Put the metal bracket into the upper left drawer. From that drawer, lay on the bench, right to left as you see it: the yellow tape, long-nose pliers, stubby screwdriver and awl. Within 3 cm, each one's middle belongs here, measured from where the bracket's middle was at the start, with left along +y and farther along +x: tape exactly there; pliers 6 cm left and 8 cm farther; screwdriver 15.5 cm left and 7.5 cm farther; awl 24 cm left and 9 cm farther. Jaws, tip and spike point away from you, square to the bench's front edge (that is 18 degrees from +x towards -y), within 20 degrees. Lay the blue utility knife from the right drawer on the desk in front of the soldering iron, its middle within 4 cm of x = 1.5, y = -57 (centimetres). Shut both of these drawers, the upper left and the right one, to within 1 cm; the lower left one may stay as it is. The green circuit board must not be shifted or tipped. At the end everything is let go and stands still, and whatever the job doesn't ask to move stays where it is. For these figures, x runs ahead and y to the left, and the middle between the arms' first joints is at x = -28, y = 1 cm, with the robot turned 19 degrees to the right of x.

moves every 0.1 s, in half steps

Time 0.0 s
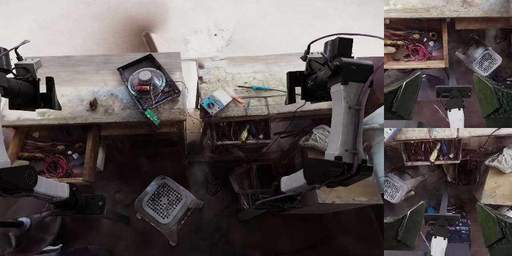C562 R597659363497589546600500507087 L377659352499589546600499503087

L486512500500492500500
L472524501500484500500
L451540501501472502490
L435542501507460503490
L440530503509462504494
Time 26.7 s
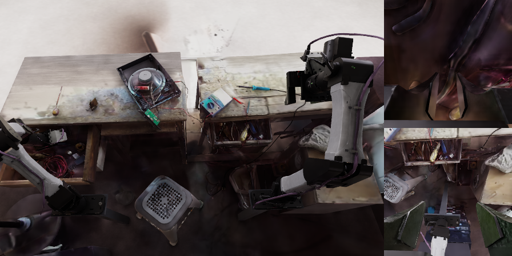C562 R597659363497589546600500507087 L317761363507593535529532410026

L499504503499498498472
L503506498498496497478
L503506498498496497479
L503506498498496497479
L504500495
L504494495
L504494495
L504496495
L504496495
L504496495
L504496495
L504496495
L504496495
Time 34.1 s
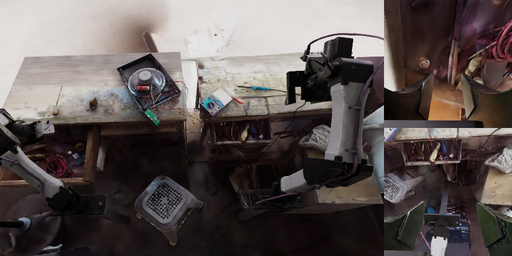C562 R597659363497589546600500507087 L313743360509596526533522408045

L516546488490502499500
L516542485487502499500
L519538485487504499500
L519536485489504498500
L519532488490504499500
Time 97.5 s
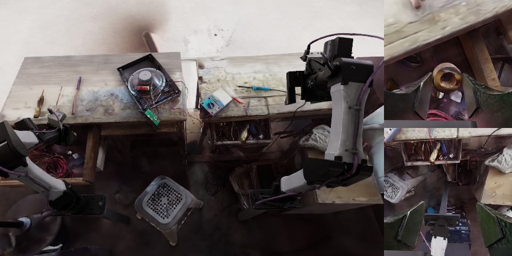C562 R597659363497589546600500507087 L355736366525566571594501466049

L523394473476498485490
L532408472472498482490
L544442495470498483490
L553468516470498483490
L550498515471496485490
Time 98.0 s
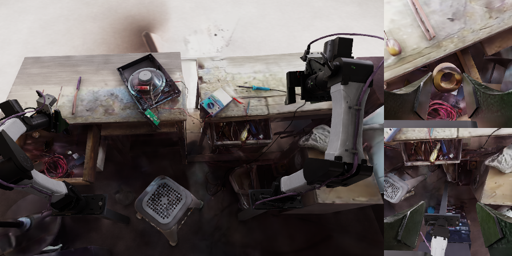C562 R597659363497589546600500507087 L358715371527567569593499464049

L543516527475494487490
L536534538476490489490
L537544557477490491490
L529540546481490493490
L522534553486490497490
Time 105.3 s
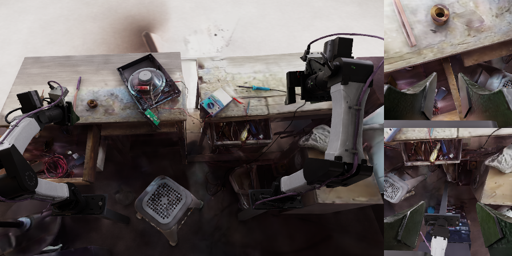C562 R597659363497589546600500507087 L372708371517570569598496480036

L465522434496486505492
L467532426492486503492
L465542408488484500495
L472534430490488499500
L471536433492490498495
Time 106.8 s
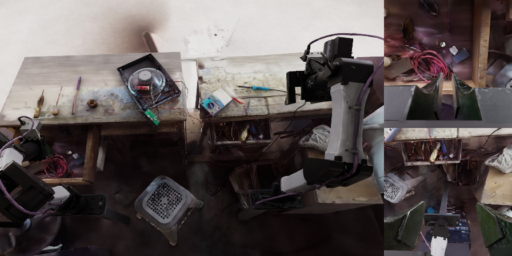C562 R597659363497589546600500507087 L348719335496576565600501505015

L482546435493494493500
L488548437492496491495
L488554432491496489495
L480560420490492488500
L492554436492494488500
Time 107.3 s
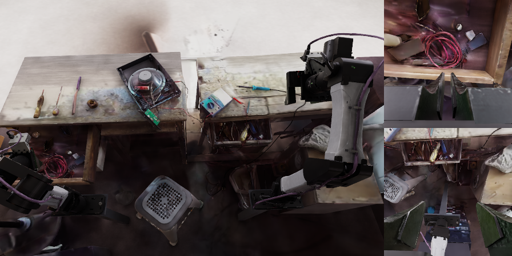C562 R597659363497589546600500507087 L339724323490578562599502513010

L495550439492496488500
L491550437494496490500
L480556425492492488500
L490546443495494489500
L485546450496494490491
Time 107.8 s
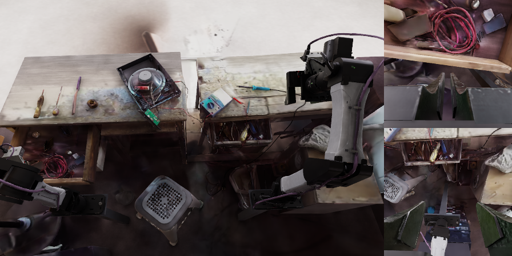C562 R597659363497589546600500507087 L334731311488581558598501519010

L479550452497494495491
L472556449497492495500
L473570461498494497500
L472578475
L475580483499496503500
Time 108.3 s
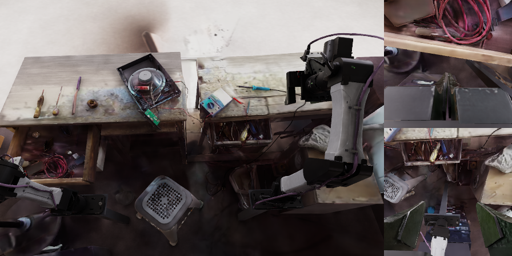C562 R597659363497589546600500507087 L330743304490583555598497522000

L481574489
L490566495
L502564496
L510558496
L513550499
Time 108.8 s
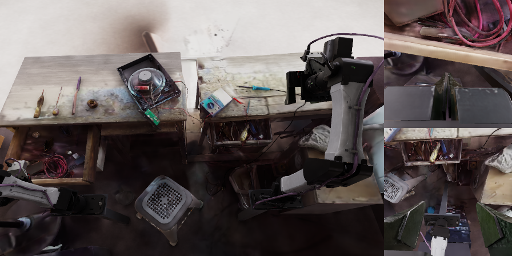C562 R597659363497589546600500507087 L326752304486582555598501522000

L518544498500496496500
L521536496500496493500
L523538495499494491500
L526538496500494488500
L527542497500496488500
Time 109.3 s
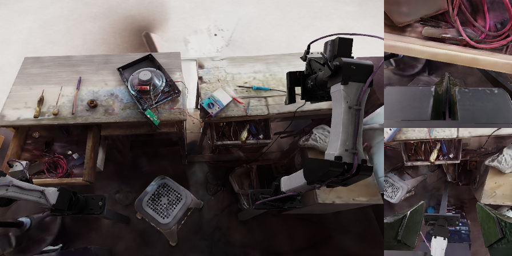C562 R597659363497589546600500507087 L325755304485582556597503522000

L529542498500494488500
L527534497500494488500
L527528497499494491500
L529524498500494488500
L531524497500494488500
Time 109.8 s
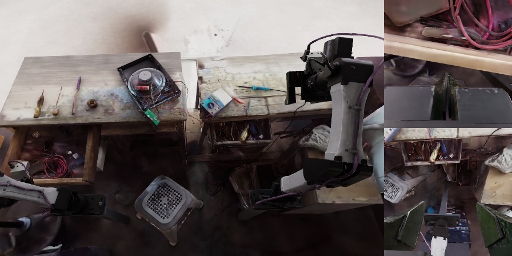C562 R597659363497589546600500507087 L324757304484582556597504522000

L534526497499496487500
L534526497499496487500
L531522497500496488500
L518512495500496493500
L505504497
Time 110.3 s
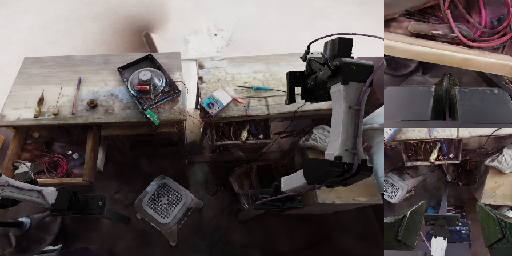C562 R597659363497589546600500507087 L328760304488582555597499524000

hold
hold
hold
hold
L499500510
L500500522503502501500
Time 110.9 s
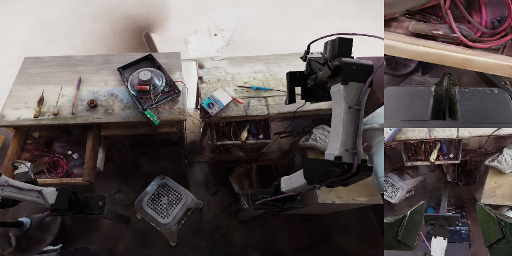C562 R597659363497589546600500507087 L328760304487582556597499524000

L497500544511504502500
L496498564517504504500
L494496584524506504500
L491490598532506506500
L491488594532508506500
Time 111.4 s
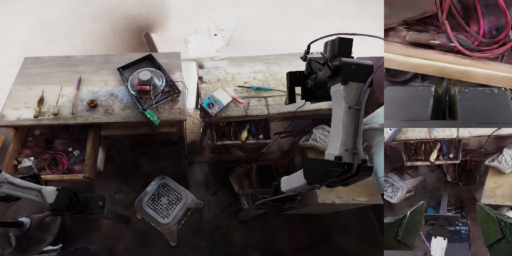C562 R597659363497589546600500507087 L328762313487579559597499523000

L489482602538510507500
L489480609542510506500
L488478605540510507500
L485474614543512508500
L482468621547514510500
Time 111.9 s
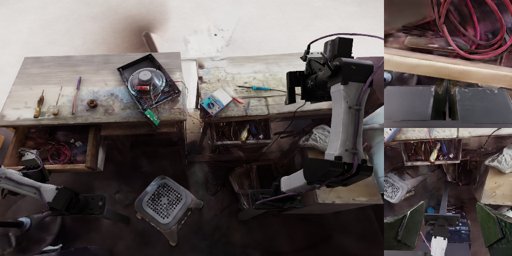C562 R597659363497589546600500507087 L328763327488570570598496521000

L484468612544514510500
L478464618545514511500
L473458624546514513500
L471456618545514514500
L469450626550516518500
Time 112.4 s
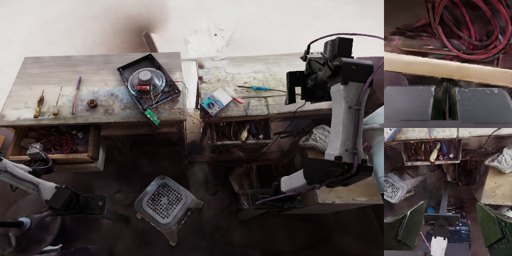C562 R597659363497589546600500507087 L328765342490559580598492518000

L467446630552518519500
L467444623549516521500
L466440626550516523500
L466436626548516524500
L466436607543514523500
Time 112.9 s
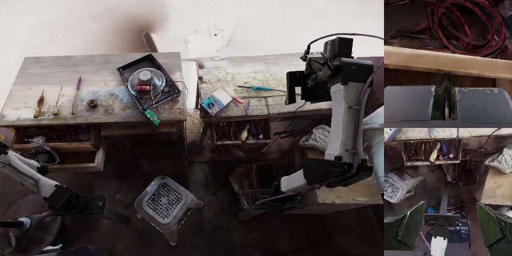C562 R597659363497589546600500507087 L327766358493544589599490513000

L467436597538512523500
L467436590537508524500
L468440587534508523500
L469440586532506525500
L470440576529506524500
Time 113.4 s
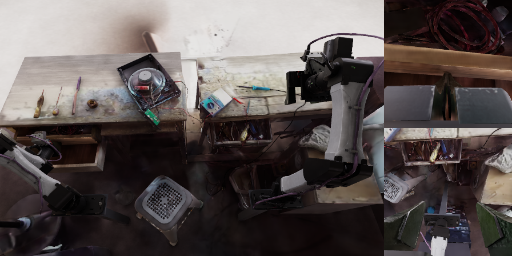C562 R597659363497589546600500507087 L326766368495536593599489510000

L469440567528504525500
L469442563528504525500
L469442560528504525500
L471442547525502524500
L472442534522502524500
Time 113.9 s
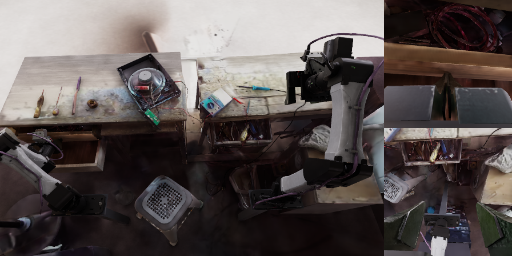C562 R597659363497589546600500507087 L326765372495531595599488509000

L472444523521502525500
L472446520521502525500
L473446522518502524500
L475446521518502524500
L476448522518504524500
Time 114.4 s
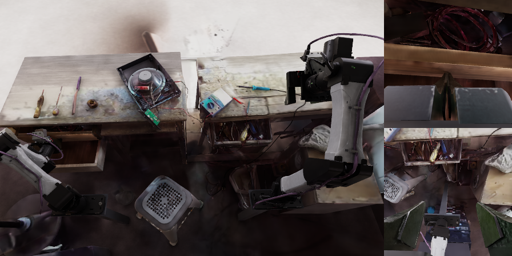C562 R597659363497589546600500507087 L326765372495531595599489509000

L473448522518502524500
L475448521517502523500
L476450522517502523500
L477452520516502521500
L479456518515502519500
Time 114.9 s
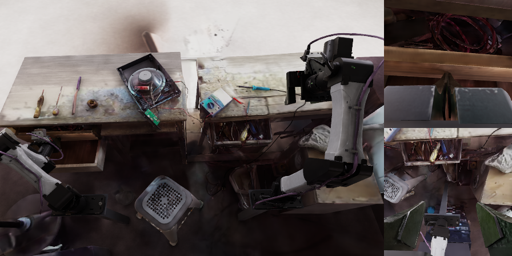C562 R597659363497589546600500507087 L325763372494528596599492509000

L482464516512502516500
L485470514509502511500
L488478510505502508500
L491486508
L492488505
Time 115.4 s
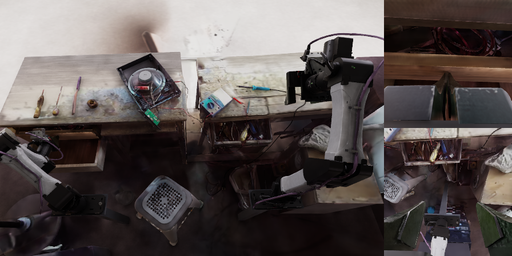C562 R597659363497589546600500507087 L324760374494523597600497507000

L492490505
L493492504
L493494504
L495494503
L495494503
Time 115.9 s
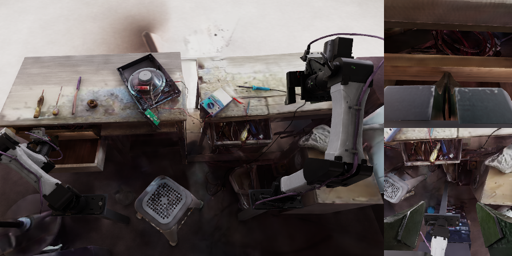C562 R597659363497589546600500507087 L323759374494523597600497507000

L495496503
L495496503
L495496503
L495496503
L495496503
L495496503
L495496503
L495496503
R499522506503496501500 L497494488499498503514
R496544512507494503500 L497492473497498502507
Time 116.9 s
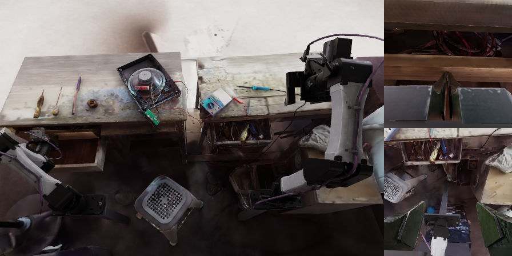C562 R597661363497589545600500507087 L322758374493523597600498507006

R493568519512490504486 L503488456496500500513
R489568531521486503486 L519496440490502495505
R488564541528484503492 L533512429486502490506
R492536543528488503500 L544538432482502483500
R492538548529486505491 L553550431478502473512
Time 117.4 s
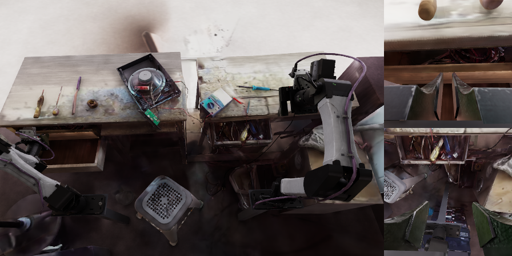C562 R595678363492588546599502513072 L318746369490518598599511508017

R492544550529486505491 L559546429476502470512
R490564544528484506494 L560534426477500467507
R494542539527488504500 L556542436477500467500
R495538544528486503490 L559538443476500463514
R494540546531486504490 L565532446477500460514
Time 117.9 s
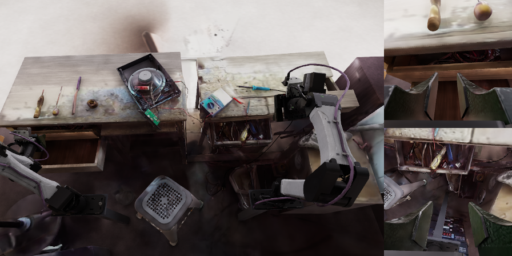C562 R594692367486584552598504520058 L318737365490519598599515507036

R491556546531484504494 L567516445479500459509
R493540540527488504500 L560532450480500461500
R493536545529486505491 L560534452478500457513
R495540551531486504491 L564536452477500453513
R492560548529484505494 L566520451478500455508
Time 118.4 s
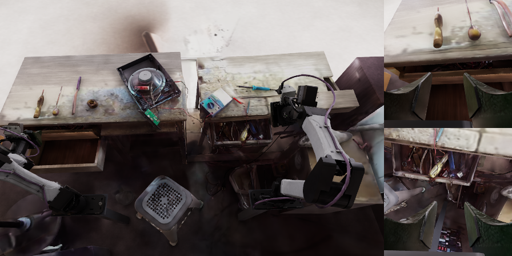C562 R592706370480579558596505526047 L319721363490517598598517507053

R493544540524486504500 L559534455479498456500
R494546546524486504490 L559542455478498455514
R492550550527486504490 L559546455476498451514
R491570549525486505494 L559530455478498450509
R491552539522488505500 L554542458479498452500
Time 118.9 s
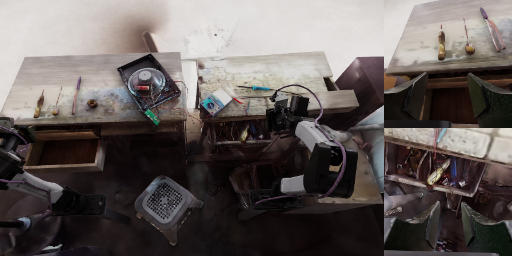C562 R591721374474575561594506533037 L322706361490515598598519507067

R492544548524490504500 L551544461479498452514
R491542556525490503500 L547544463477498448514
R488562555523490502500 L546522464479498452509
R486548542518490503500 L537528469481498455500
R484544546520490502500 L534544471481498455506
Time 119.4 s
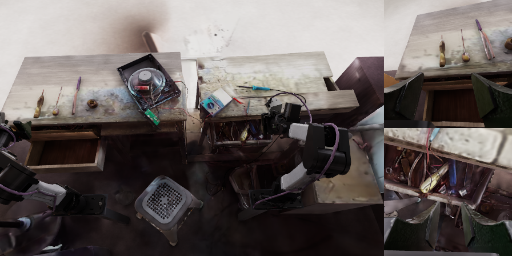C562 R590734379472572564594505535037 L325693359491515598598519506082

R481538552523490502500 L532564472478498450506
R479550549518490503500 L530566473478498450500
R480544536517490504500 L527560476481498455500
R482530535517492504500 L524568478483498459500
R483520532517492504500 L524580478482498457500
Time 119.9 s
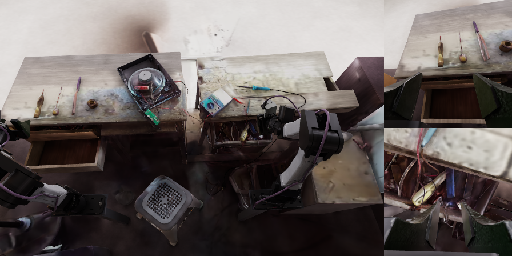C562 R589744385470569566592504538037 L326689358491517598599516506086

R482520528514492503500 L523584480482498457500
R483516525511494502500 L521582482483498459500
R485512524511494502500 L520580483484498460500
R486508523511494502500 L520580483484496460500
R489508524509496504500 L520576483484498463500
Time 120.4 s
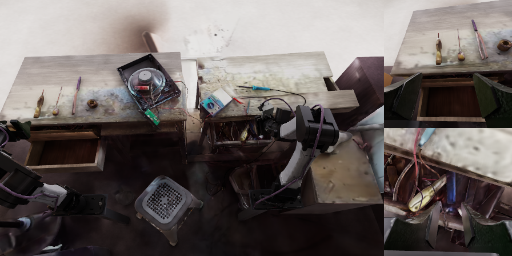C562 R587749386469567567592503540037 L326691357492519598599511506086

R489508524509496504500 L520570487486498466500
R487508525509496504500 L519558488488498474500
R487500525509496504500 L516538492492500484500
R489494524509496504500 L507518496496500493500
R491490523509496504500 L502504499
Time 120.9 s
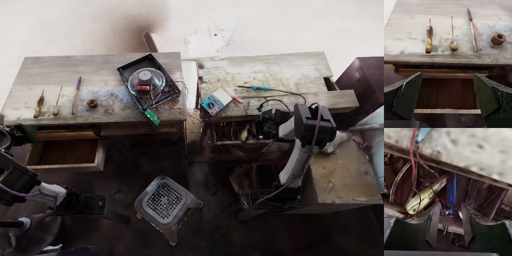C562 R587752387469567567592503540037 L329699355494525597600498507086

R491492523509496504500
R491492520508496505500
R490494518508496505500
R491494513507496503500
R494496509
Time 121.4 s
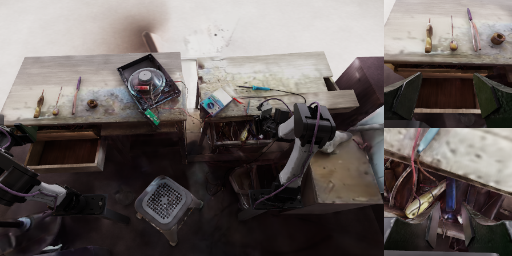C562 R586751389467565569591502541037 L329700355494526596600498507086

R495498503
hold
hold
hold
hold
R499526503501502502500
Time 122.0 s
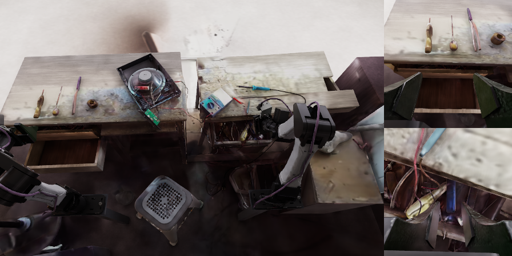C562 R586751390466563570591502542037 L329700355494526596600498507086

R498546504504504502500
R499554506505504504500
R501528509507502503500
R502498515510502501500
R504484517510502501500
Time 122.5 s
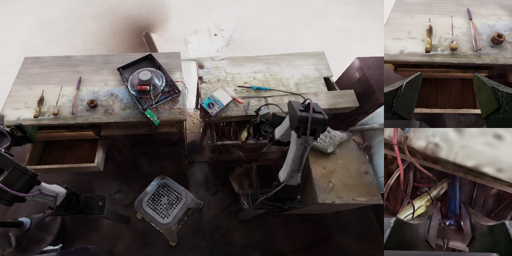C562 R585759389466563570591504541037 L329700355494526596600498507086

R503488512507502500500
R504506507
R502518503506502498500
R503522501
R503522501
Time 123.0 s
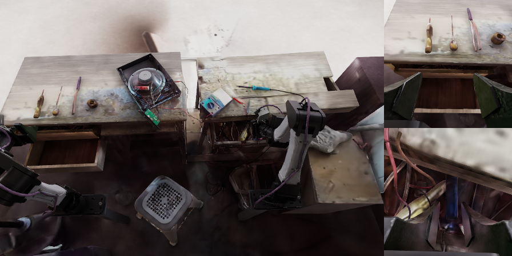C562 R585762390466561572591503541037 L329700355494526596600498507086

R504514502506500498500
R502514503506500498500
R502514503506500498495
R502512503506502498495
R503504505506500498466
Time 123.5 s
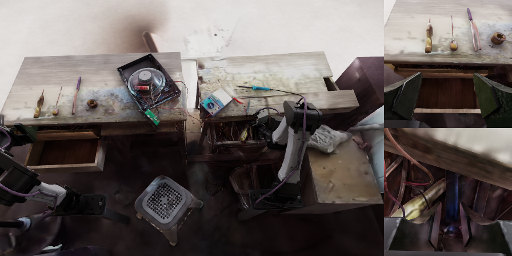C562 R585765390466559573591501541026 L329700355494526596600498507086

R503500505504500500468
R503500501502500499480
R503500501502502499480
R503500501502502499480
R503494501
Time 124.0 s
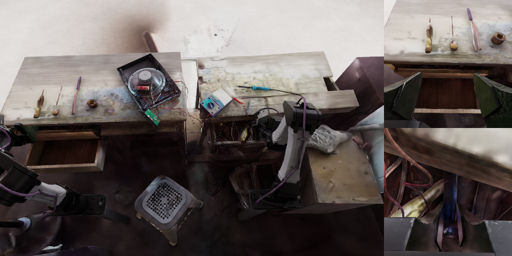C562 R585765390466558574591501541021 L329700355494526596600498507086

R504490500
R503490498
R503490498
R503490498
R503490498
R503490498
R503490498
R502490499
R503492501
R504496502
